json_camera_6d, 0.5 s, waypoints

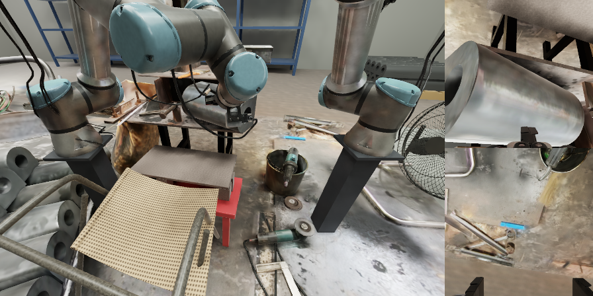R 607 -567 749, 0 45 89, -100 1 0, 88. L -1 -159 615, -15 -11 98, -98 11 -14, 1. Camera 379, 0 -82 -57
{"right": {"position": [0.607, -0.567, 0.749], "rotation": [0.004, 0.892, -0.452, -1.000, 0.005, 0.002], "gripper": 0.088}, "left": {"position": [-0.001, -0.159, 0.615], "rotation": [0.093, 0.988, 0.121, -0.984, 0.110, -0.137], "gripper": 0.001}}

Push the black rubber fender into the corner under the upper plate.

{"right": {"position": [0.607, -0.567, 0.749], "rotation": [0.004, 0.892, -0.452, -1.000, 0.005, 0.002], "gripper": 0.088}, "left": {"position": [0.028, -0.167, 0.583], "rotation": [0.077, 0.989, 0.127, -0.989, 0.092, -0.119], "gripper": 0.000}}
